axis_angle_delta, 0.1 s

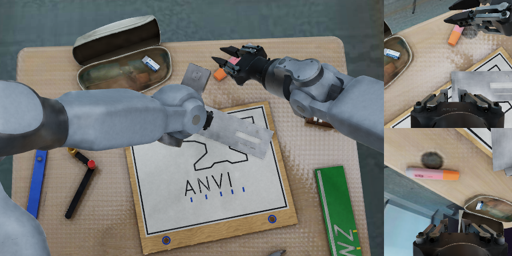R 637 -33 119, 55 56 -62, -72 69 -1, 26. L 510 24 79, 28 -13 -95, -43 -90 0, 19. Camera 110 50 1324, 28 -1 -96, -4 -100 0

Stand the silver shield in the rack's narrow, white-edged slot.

right position: -0.3 -0.8 0.5; rotation: 0.66 0.75 0.07 0.4; gripper: 2.7
left position: 0.0 -0.1 0.0; rotation: -0.01 -0.88 0.47 0.2; gripper: 2.0
